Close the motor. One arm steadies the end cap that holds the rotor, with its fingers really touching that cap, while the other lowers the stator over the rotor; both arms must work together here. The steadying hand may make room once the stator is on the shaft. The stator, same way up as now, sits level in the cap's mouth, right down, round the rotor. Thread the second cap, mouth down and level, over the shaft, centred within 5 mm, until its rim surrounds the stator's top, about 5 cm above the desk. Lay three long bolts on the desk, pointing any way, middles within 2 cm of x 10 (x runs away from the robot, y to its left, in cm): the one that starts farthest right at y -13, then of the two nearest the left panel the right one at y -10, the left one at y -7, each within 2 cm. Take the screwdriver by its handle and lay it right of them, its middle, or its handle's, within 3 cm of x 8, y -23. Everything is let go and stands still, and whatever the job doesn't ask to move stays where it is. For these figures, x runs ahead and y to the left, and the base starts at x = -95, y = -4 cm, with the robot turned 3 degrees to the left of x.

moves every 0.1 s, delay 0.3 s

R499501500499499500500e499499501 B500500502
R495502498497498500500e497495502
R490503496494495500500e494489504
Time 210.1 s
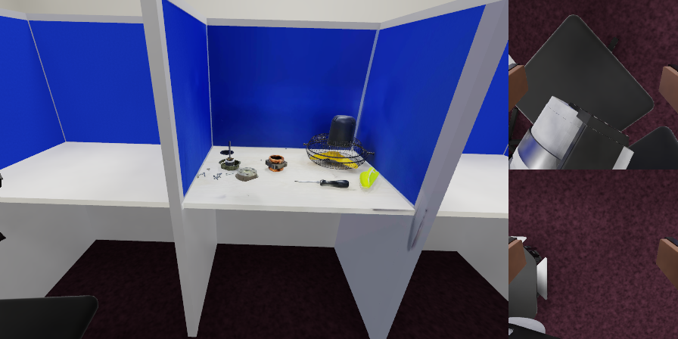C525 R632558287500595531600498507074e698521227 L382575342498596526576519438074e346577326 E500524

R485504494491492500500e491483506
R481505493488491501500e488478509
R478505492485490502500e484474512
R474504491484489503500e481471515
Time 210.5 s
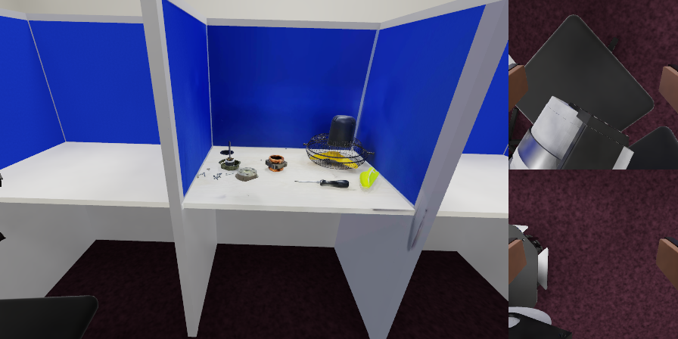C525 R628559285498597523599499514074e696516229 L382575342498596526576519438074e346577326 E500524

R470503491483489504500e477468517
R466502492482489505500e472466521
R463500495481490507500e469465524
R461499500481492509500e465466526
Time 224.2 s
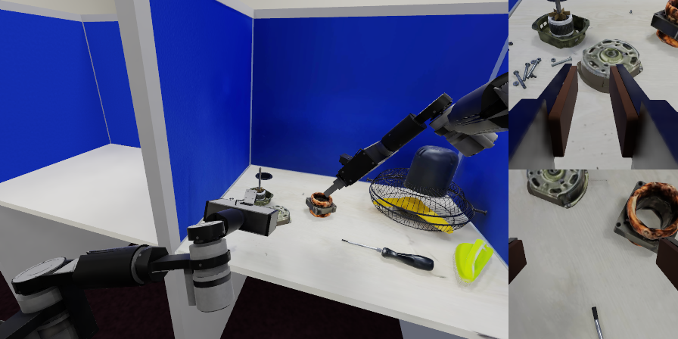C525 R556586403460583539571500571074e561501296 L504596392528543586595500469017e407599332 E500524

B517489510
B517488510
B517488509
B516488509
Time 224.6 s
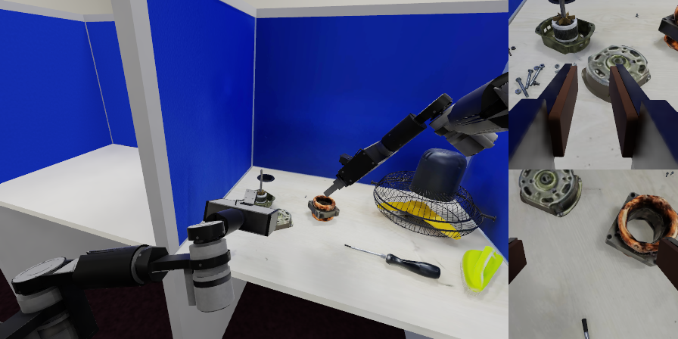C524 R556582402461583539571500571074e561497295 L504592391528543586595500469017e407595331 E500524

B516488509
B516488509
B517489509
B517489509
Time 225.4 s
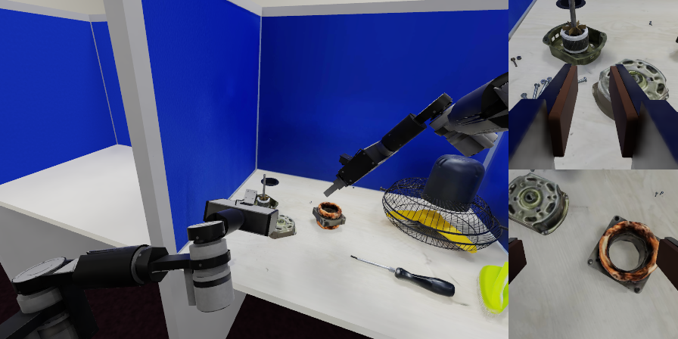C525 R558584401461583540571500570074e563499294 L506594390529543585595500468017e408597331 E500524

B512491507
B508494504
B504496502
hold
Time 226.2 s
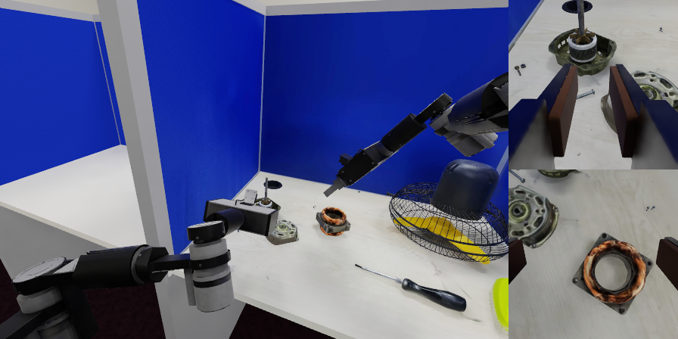C524 R558580397461583540572500569074e562493290 L505590388529543585595500468017e408593328 E500524

R504506499503503502500 L508507513500498500500
R506511499505506503500e513486492 L514511521501495500500
R507515498505507504500e520482492 L519516530501493500500e522488497
R508516496506508506500 L522518534501493500500e526485496
R511520496508510506500 L523517536501493500500
R510519496507509506500e520489500 L522517533501493500500
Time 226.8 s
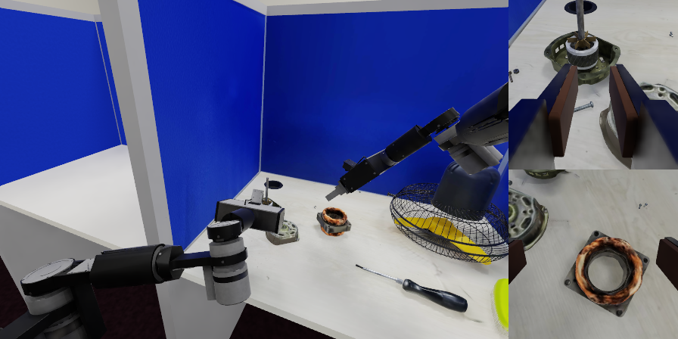C524 R561585397461577550578499562074e566490288 L512596399522542588597500476017e417591326 E500524

R508516496506508505500e523490503 L520516530501494500500
R504510497504505504500 L514511521501496500500e525484492
R503507498502503502500 L509507513501497500500e513464500
R502504499e510497502 L503501507
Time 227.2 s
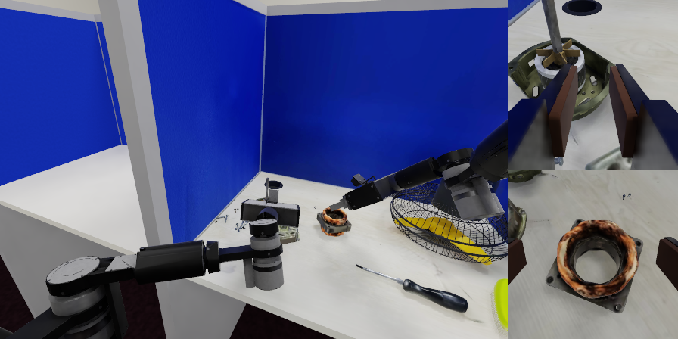C524 R566592396463568563586499551074e571487288 L521603413514541590599500485017e428584324 E500524

Re513495501 L499496502
hold
hold
hold
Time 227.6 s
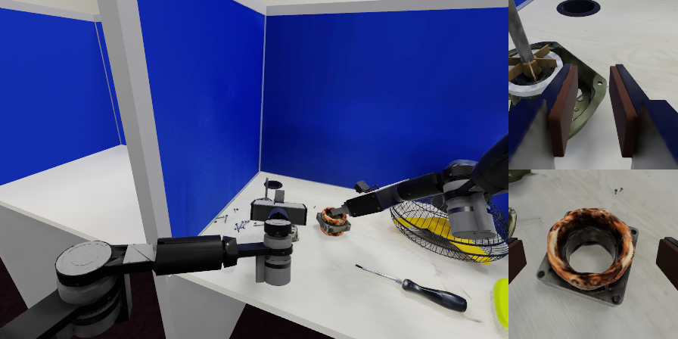C524 R566594395463567565587500550074e573486289 L523604416512540591599500487017e433578323 E500524

hold
hold
hold
hold
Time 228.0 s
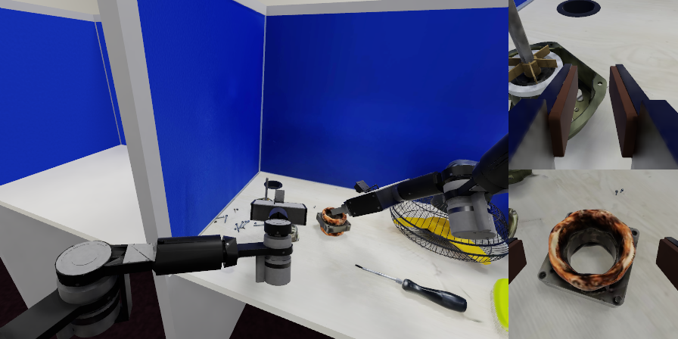C524 R566594395463567565587500550074e574486290 L522604416512540591599500487017e433577323 E500524

R499505503 L500504506
R497509506 L501508511
R495515507e513504513 L501510511
R495519509e516505517 L500510511
R494515509499500501500 L499507507
R495513508 L499504503
R496510507 L500502501500499500493
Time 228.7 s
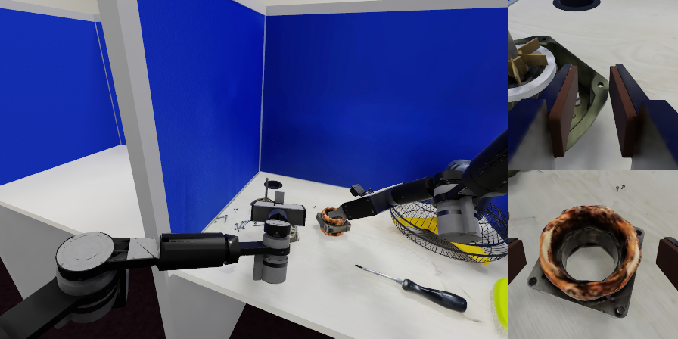C524 R564599399463566565587499550074e576488294 L523609420513540591599500486017e435572322 E500524

R496507506e511502508 L499501500499499499493
R498505503500500500460e511498507
R500501500500500501460
R500500500500500500460
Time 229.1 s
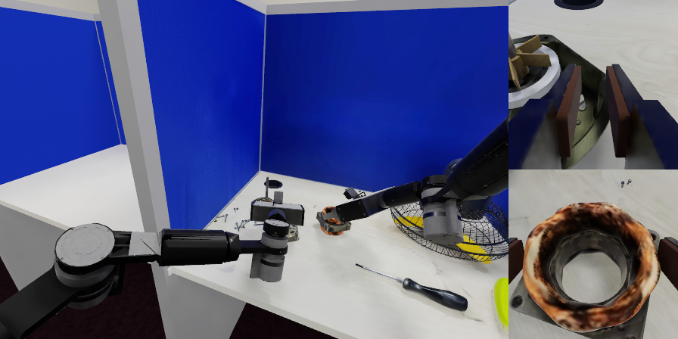C525 R562605403463567564586499551074e579493299 L522611422511540591599500488013e436571322 E500524

R500501500499500500460
R500501500499500500460
Re495499503
Re495499503
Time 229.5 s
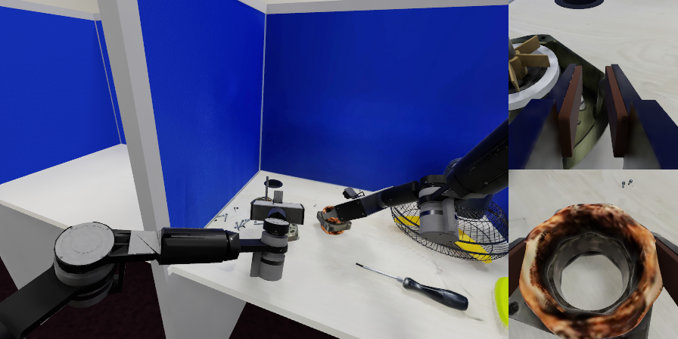C525 R562605403462567564586500551065e581492300 L522610422511540591599499488012e436571322 E500524

hold
hold
hold
L500501500500500500495
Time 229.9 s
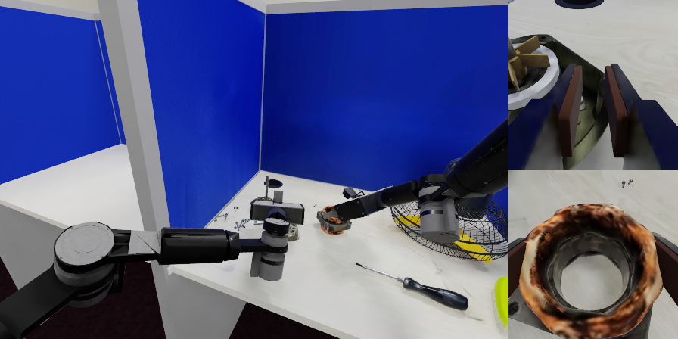C525 R562605403462567564586500551065e581492300 L522610422511541591599499488012e436571322 E500524

L500501500500500500495
hold
hold
hold
hold
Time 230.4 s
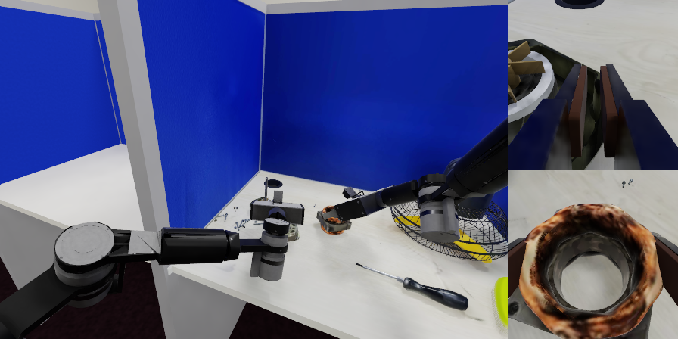C525 R562605403462567564586500551065e581492299 L522610422511540591599500488007e436571322 E500524

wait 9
R499493500
R498486501500499500490
R487476505501490501490
R478470508501483501490
R475467512501489500490
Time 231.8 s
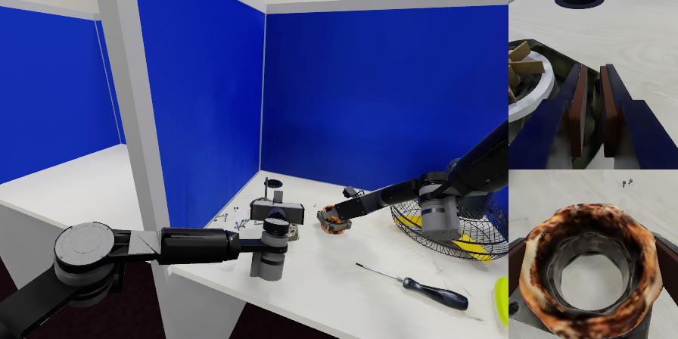C525 R562602403462568563586500551065e584490299 L522610422511540591599499488007e436571322 E500524

R470466514501495500490e502496495
R465466514501496500490e491499495
R464465515501496500490
R462468516501496500490
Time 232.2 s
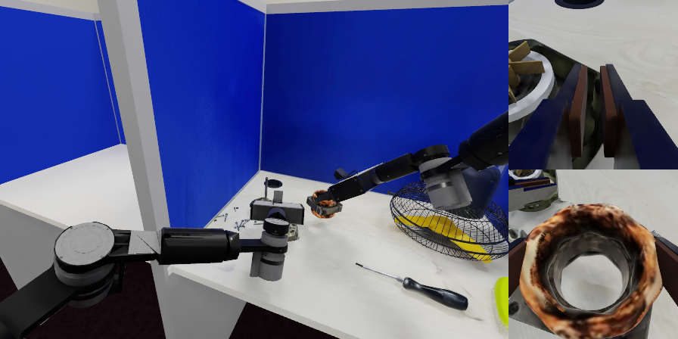C525 R549589407451567556575501566065e590488298 L522610422511540591599500488007e436571322 E500524

R462471516
R459478516500498499490
R457483517
R460491516e485515511
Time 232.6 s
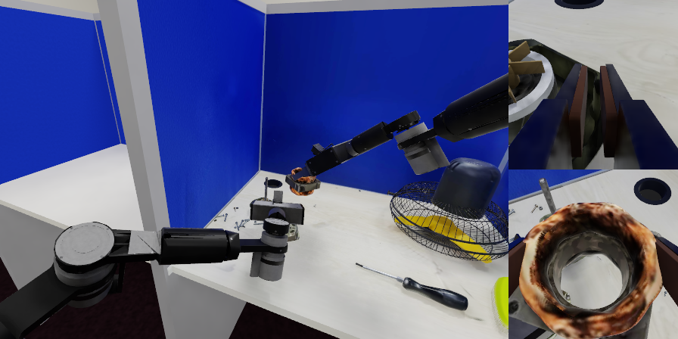C525 R530573414448567554572501569065e581491298 L522610422511540591599499488007e436571322 E500524

R463496515e489516513
R474498510
R484500506
R492500503
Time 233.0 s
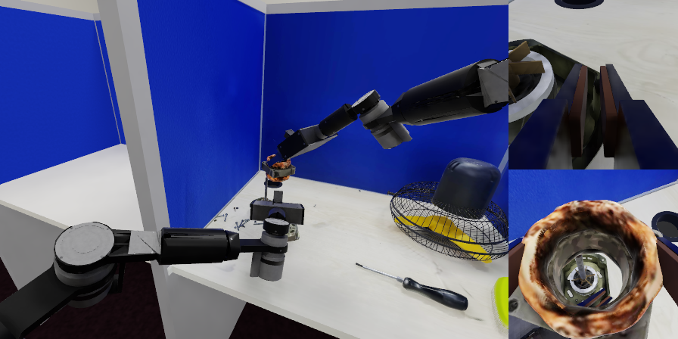C525 R515569420448567553572501570065e574495300 L522610422511540591599499488007e436571322 E500524

R498500501e504500502
Re505499502
hold
hold
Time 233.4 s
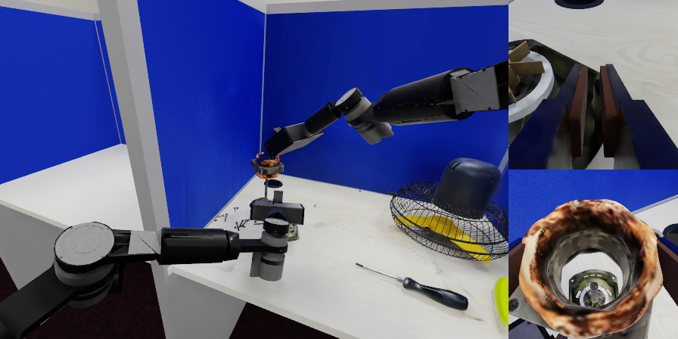C525 R510569421448567553572500570065e571499302 L522610422511540591599499488007e436571322 E500524

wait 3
R501506500
R502511501
R501515501
R501518500500499500490e512503509
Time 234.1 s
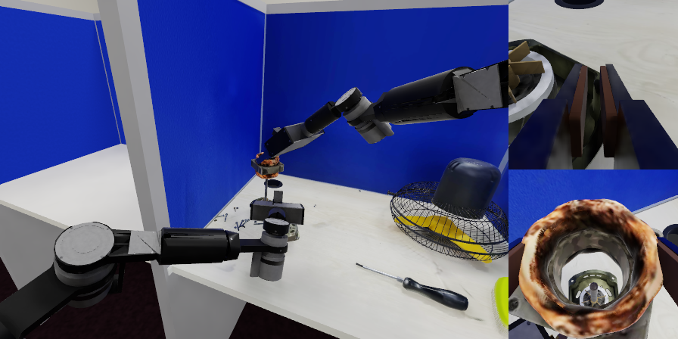C525 R510570421448567553572500570065e572499303 L522610422511540591599499488007e436571322 E500524

R500515500e513502509
R500511500
R500507500
hold
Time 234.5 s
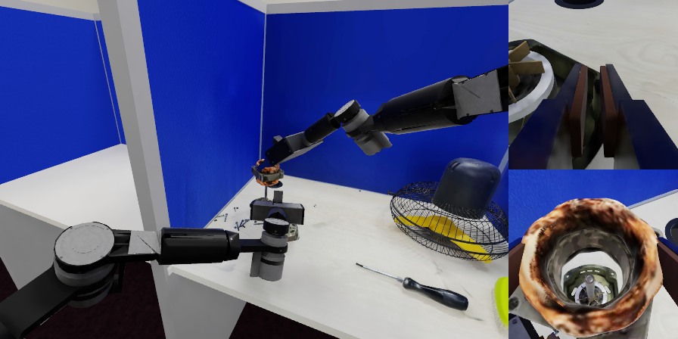C525 R511576422448567553571500570065e575499305 L522610422511540591599499488007e436571322 E500524

hold
hold
L500501499500500500511
L500501499500500500511
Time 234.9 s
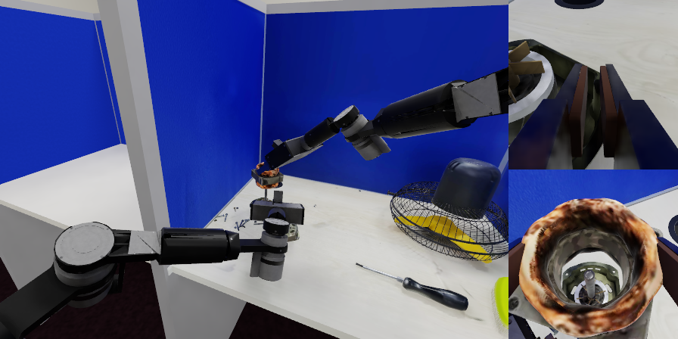C525 R511578422448567553571500570065e576500306 L522610422511540591599499488007e436571322 E500524

hold
hold
hold
hold
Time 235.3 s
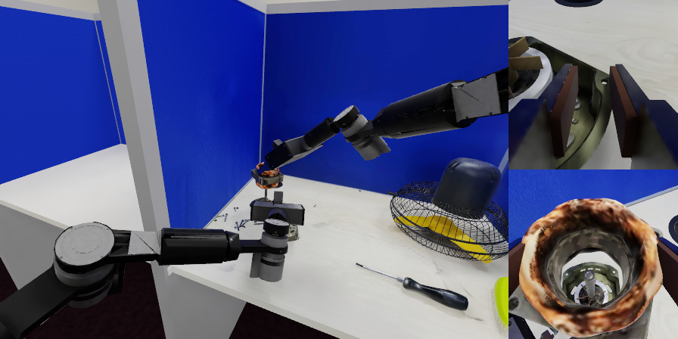C525 R511578422448567553571500570065e576500306 L522611422511541591599499488017e436570322 E500524

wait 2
L500497494
L499494489
L496489479
L495485470
Re508499503 L494484465
Re510499503 L492484461500502500500
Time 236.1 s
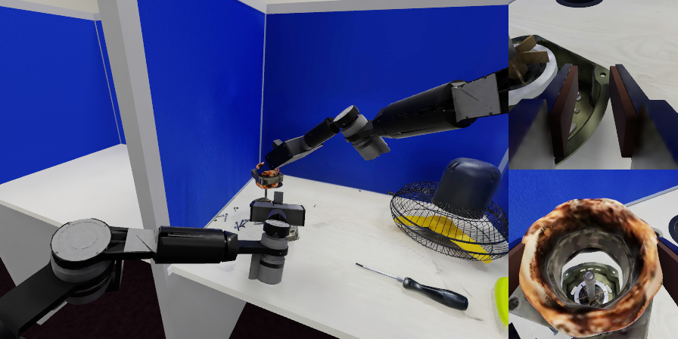C525 R511578422448567553571500570065e576500307 L521607414511541591599500489017e432567324 E500524

L488483453500503500500
L485482446500503500500
R500504499 L484482443500503500500
R500509499 L484482441500503500500
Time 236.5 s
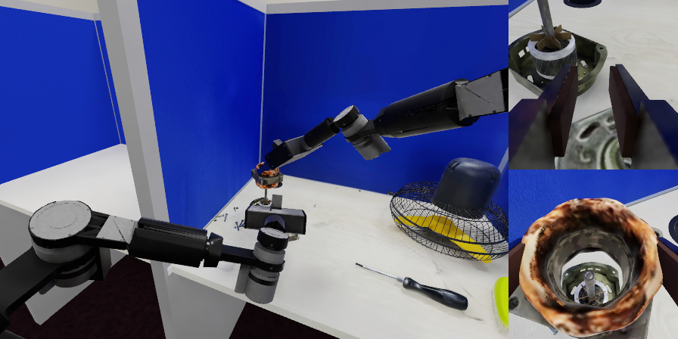C525 R511578422448567553571500570065e578500307 L517601397512541590599500487017e425562326 E500524

R500511500 L484483441500504500500e491495502
R500512500e511503508 L484483441501504500500e495497501
R500512499e512503508 L485484444500503500500
R500511499499500500490 L487484446500503500500
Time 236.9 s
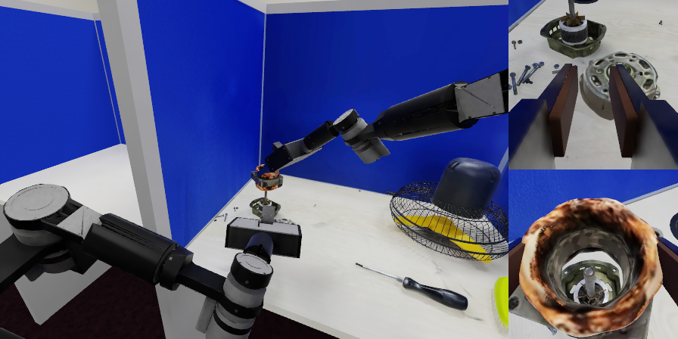C525 R511581422448567553571500570065e579500308 L511593371516541590598500482017e419556327 E500524

R500512500 L490487456500503500500
R500512500 L492491466
R500511499 L494493477500502500500
R500509499 L497496485
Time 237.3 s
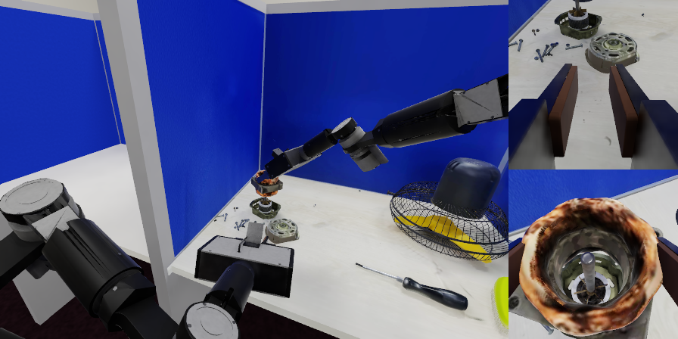C525 R511587421448567552571500570065e581502311 L505586346520540589598501478017e420554327 E500524

R499505500 L498498493e503505500
Le501505500
Re507500503
Re507500502
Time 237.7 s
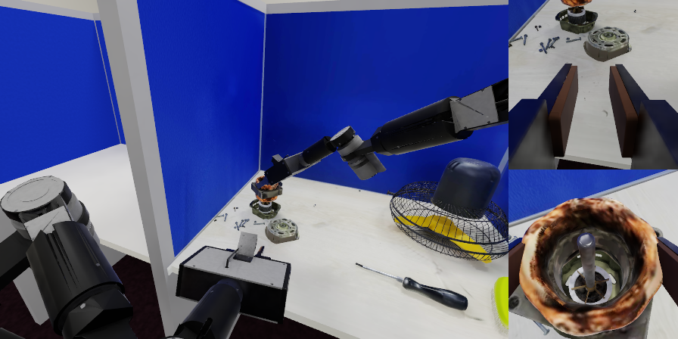C525 R511590421448568552571500570065e582503312 L503584340521540589597501476017e422553326 E500524

hold
hold
hold
R500504499
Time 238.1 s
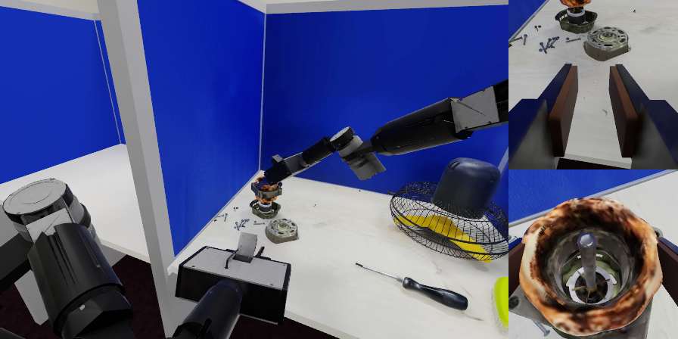C525 R511590421448567552571500570065e583503313 L503584340521540589597501476017e422554326 E500524

R500507499499501500490
R500509499
R500509500
R500509500
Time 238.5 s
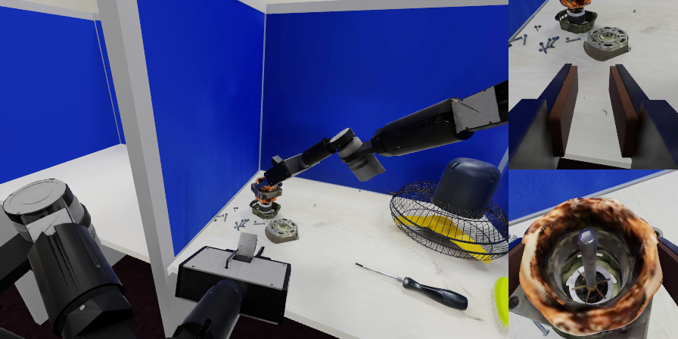C525 R511592421448568552571501570065e583504314 L503584340521540589597501476017e422554326 E500524

R500510500e510505507
R500514500e511507509
R500516500
R500514499
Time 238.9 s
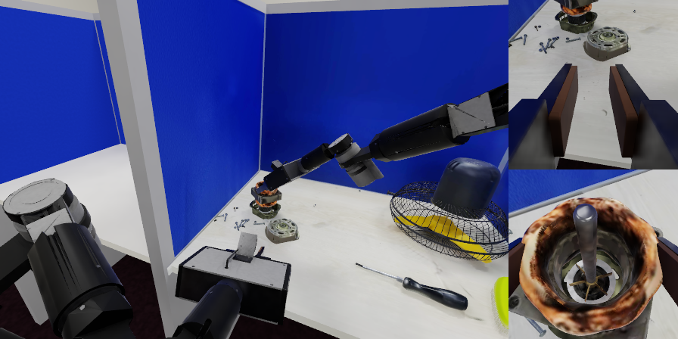C525 R511596421449568552571500570065e584505316 L503584340521540589597501476017e422554326 E500524

R499511499
R499508500
R500506500
R500503500
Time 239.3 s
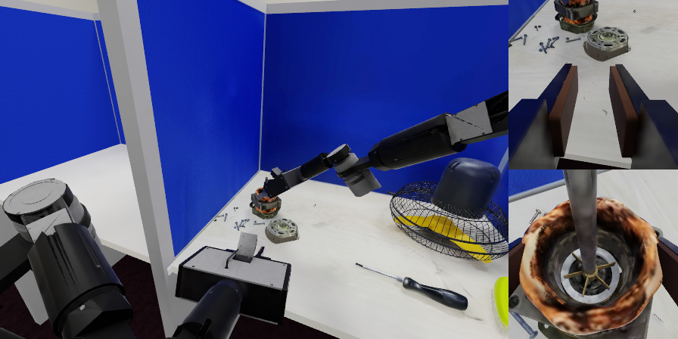C525 R511602421448568552572501570065e587508319 L503584340521540589597501476017e422554326 E500524

hold
hold
hold
R500500500501500500514
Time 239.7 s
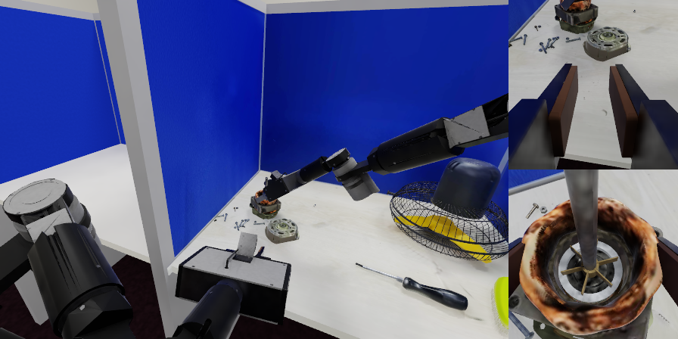C525 R511603421448568552571501570065e588509320 L503584340521540589597501476017e422554326 E500524

R500500500500500500510
R500501499500500500505
hold
hold
hold
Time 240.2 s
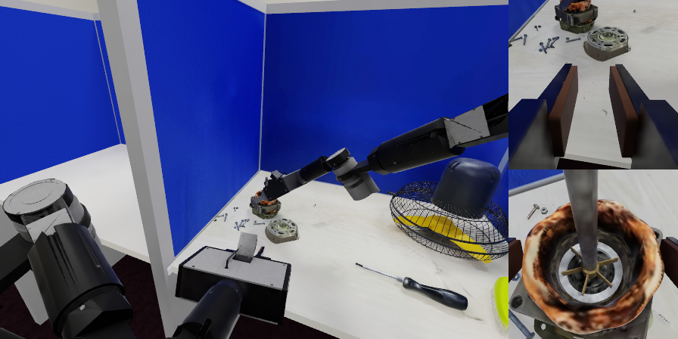C525 R511603421449568553572500570075e588509320 L503584340521540589597501476017e422554326 E500524

hold
hold
hold
R502495497
R505490495
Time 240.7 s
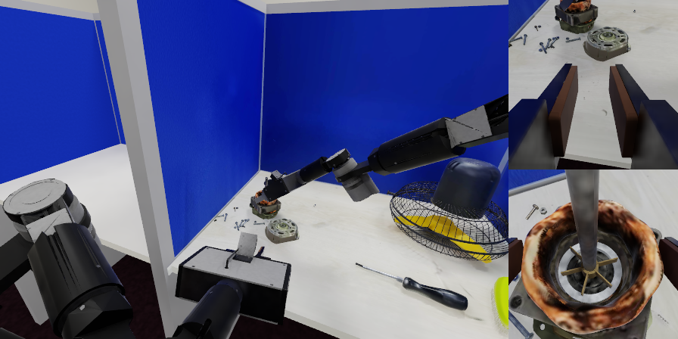C525 R511603421448567553572500570074e589508320 L503584340521540589597501476017e422554326 E500524

R510481490499500499500
R513475485
R515477477496504497500
R517482468492508494500
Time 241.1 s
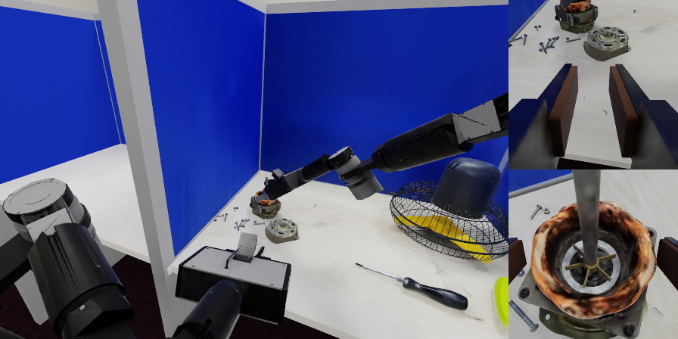C525 R514597417449569552571500570074e587502313 L503584340521540589597501476017e422554326 E500524

R515489462490511491500
R514497458487514490500
R512499463489513490500
R510500469491511492500
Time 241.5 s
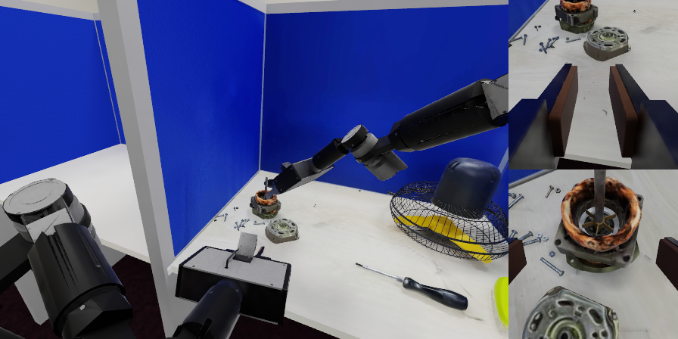C525 R521592404460578548579503561074e577494299 L503584340522540589597501476017e422554326 E500524

R506500478494507495500e493496487
R504499487497504497500e506494496
R501499494498502499500
hold
